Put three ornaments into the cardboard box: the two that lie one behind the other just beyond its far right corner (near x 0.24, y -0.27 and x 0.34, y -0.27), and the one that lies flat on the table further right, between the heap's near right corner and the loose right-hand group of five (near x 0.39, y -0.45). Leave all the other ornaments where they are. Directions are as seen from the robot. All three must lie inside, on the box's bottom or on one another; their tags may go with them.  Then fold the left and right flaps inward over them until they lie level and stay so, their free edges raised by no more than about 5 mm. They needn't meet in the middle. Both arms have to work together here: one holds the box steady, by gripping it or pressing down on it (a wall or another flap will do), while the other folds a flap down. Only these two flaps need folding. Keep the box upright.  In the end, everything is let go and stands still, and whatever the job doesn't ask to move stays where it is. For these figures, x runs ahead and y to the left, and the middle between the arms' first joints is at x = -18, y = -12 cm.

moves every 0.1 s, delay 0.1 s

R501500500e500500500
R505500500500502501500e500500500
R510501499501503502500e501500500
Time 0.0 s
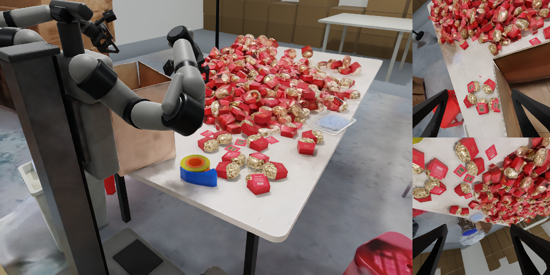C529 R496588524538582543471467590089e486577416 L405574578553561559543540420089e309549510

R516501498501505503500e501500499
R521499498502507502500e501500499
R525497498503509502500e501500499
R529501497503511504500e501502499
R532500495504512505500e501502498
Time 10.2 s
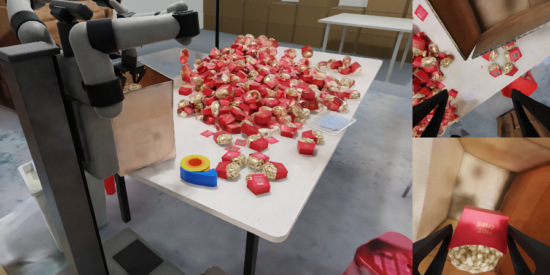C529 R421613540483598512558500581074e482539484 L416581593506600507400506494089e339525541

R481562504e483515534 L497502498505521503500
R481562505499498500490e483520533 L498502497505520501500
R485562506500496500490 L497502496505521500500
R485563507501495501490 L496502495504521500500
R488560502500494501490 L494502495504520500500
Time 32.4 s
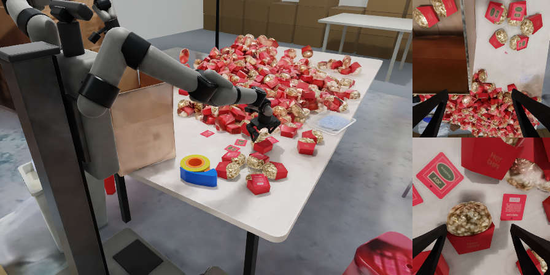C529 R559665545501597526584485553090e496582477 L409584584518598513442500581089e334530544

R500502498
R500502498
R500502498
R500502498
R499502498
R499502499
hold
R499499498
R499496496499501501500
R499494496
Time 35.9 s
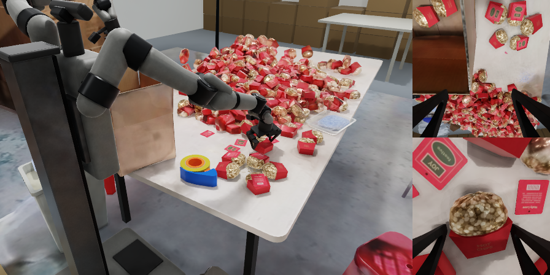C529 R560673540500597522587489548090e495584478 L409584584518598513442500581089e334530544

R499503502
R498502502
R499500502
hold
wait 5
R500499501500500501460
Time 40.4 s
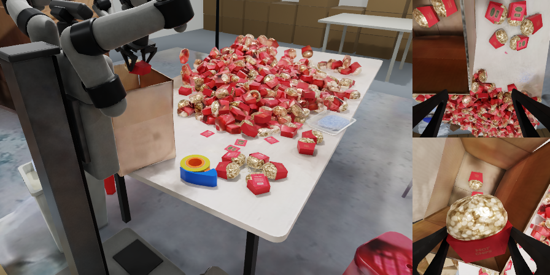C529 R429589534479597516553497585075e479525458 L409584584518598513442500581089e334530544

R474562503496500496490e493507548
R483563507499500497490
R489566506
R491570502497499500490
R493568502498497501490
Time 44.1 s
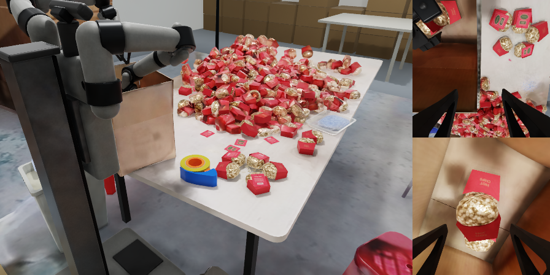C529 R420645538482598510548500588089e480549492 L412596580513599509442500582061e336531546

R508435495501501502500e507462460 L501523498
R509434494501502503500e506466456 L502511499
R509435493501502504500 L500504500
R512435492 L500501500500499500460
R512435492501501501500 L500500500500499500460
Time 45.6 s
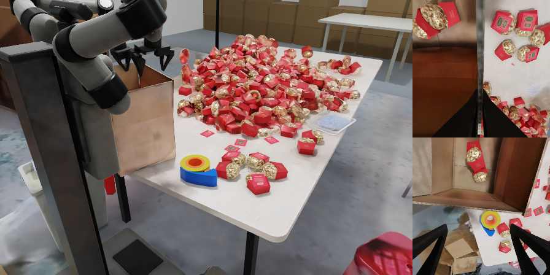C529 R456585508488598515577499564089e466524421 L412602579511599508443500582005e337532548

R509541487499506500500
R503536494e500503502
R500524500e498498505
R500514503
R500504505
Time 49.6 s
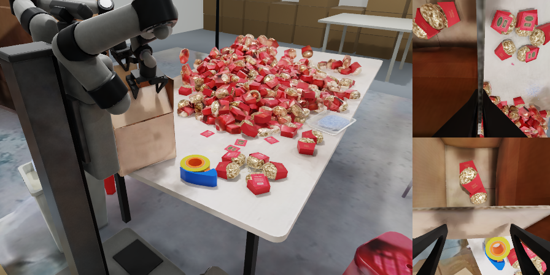C529 R441610521477592531581500559089e472524435 L412602579511599508442500582005e337532548

R482527506507499506500
R489522504507500504500
R491520499504500505500
R491515498503499504500
R492513497503499503500e500501504
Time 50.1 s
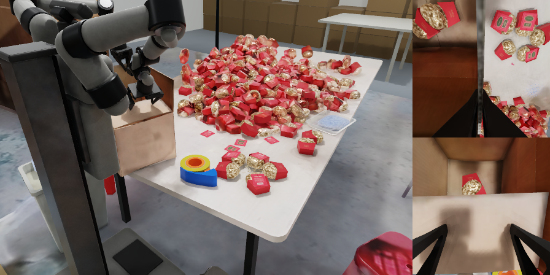C529 R436620523471587541581500559089e476527441 L412602579511599508442500582005e337532548

R494509497503499502500e498498503
R497506498
R498505498
R498505497
R499504496
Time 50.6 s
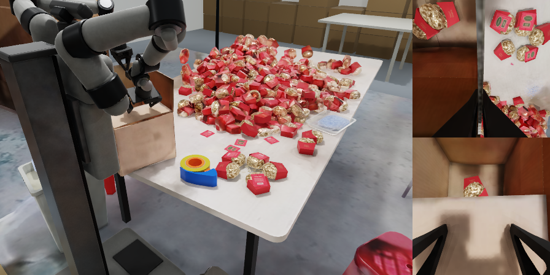C529 R435622523469585544581499559089e476527442 L412602580511599509442499582005e337532548

R499504496
R499504497
R499504497
R499504496
R499504496
R499504497 L500500499499500500536
R499504496 L500500500499500500536
R499504496 L500500500500500500528
R499504496 L499500500500500500509
R499504496
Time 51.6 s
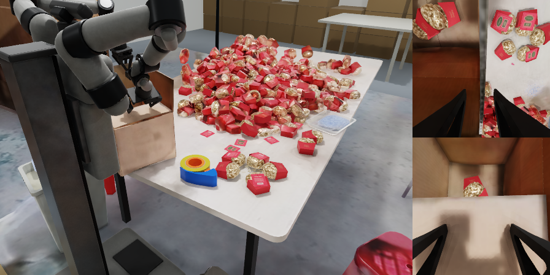C529 R435622523469585544581498559089e476527442 L412602579511599508443500582038e337532548

R498504496
R499504496
R499504496 L505500492499500499500
R499504496 L511499482498500498500
R499504496 L514500475494501496500
R499504496 L513501475492502495500
R499504496 L513507473489502493500
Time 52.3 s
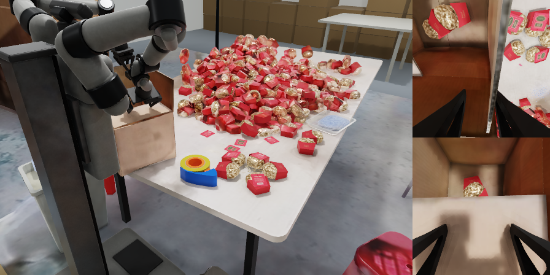C529 R435622523469585544581498559089e476527442 L417602572516599502444508582039e337532549

R499504496 L514511471487502492500
R499504496 L511518475488502493500
R499504496 L509522478489501493500
R499504496 L506525481489501493500
R499504496 L503528484488501494500
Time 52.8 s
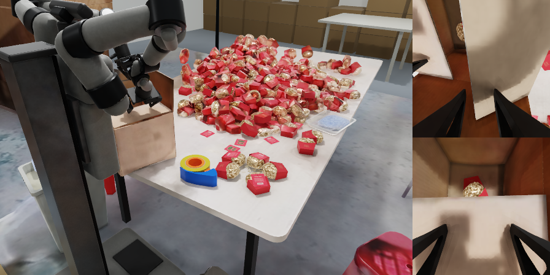C529 R435622523469585544581498559089e476527442 L424609559530593481450533580039e336536551

R499504496 L499529489489501495500
R499504496 L498527492491501495500
R499504497 L497522495495501497500
R499504496 L496519497
R499504496 L497513498
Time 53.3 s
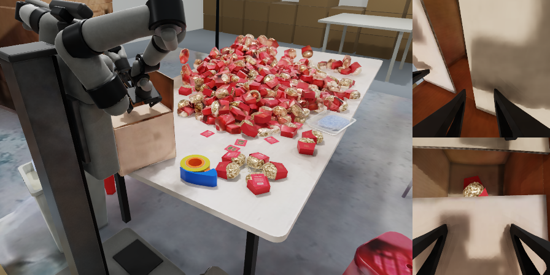C529 R435622523469585544581498559089e476527442 L424620556536588469454546576039e336540554

R499504496 L497511499
R499504496 L498509499
R499504496 L498508499
R498503497 L497508499
R498503497 L498508499
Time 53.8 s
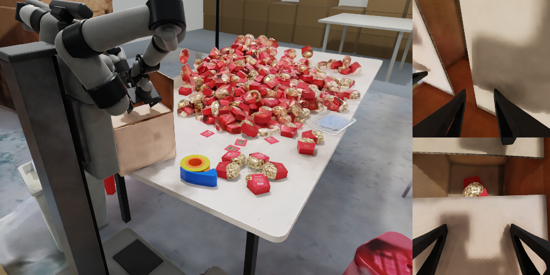C529 R435622523469584544581498559089e475526442 L423621556537587469455546576039e336540554

R498503497 L498508499
R498503497 L498508499
R498503497 L498508499
R498503497 L498508499
R501494497495500499500 L495497501
R504484497491500496500 L493486503
R508470497487500491500 L491469506499500501540
R511457502486499488500 L491456510500499500540
R511457502486499488500 L492455513502499500538
R510462501487499489500e472477509 L492460510501499500519
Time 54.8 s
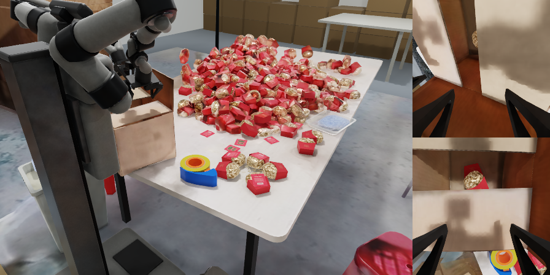C529 R439608523482595524581500559089e468519443 L420607557535587467455547576081e334537550

R506470499489499491500e477482509 L494468509501499500508
R504473500491500492500 L494473508
R502481499493500495500 L495481506
R501487500495500497500 L497486505
R500494500 L498493503
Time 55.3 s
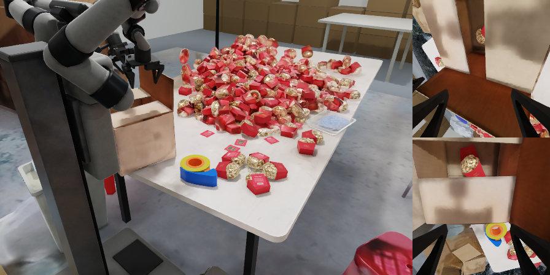C529 R442598522492599509581501559089e461513446 L418595559536587467454547575088e332534547

R499496501 L499497502
R499498500 L499499502
R499498500 L499499502
R499498500 L499499502
R499498500 L499499502
R499498500 L499499502
R499498500
hold
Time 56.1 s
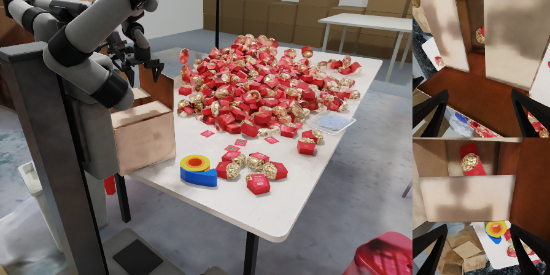C529 R442597522493599508581501559089e460512447 L417594560536588468454547575088e332534546

hold
hold
hold
hold
hold
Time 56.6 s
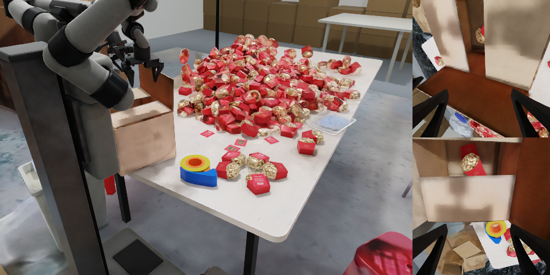C529 R442597522493599508581501559089e460512447 L417594560536588468454547576088e332534546

hold
hold
hold
hold
hold
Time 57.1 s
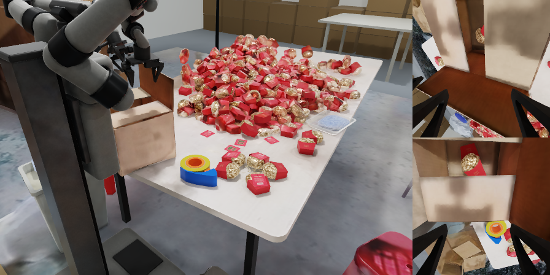C529 R442597522493599508581501559089e460512447 L417594560536588468454547576088e332534546

hold
hold
hold
hold
hold
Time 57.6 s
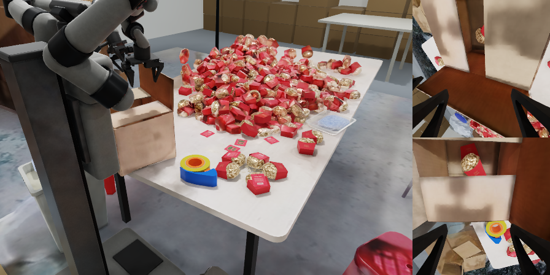C529 R442597522493599508581501559089e460512447 L417594560536588468454547576088e332534546

done
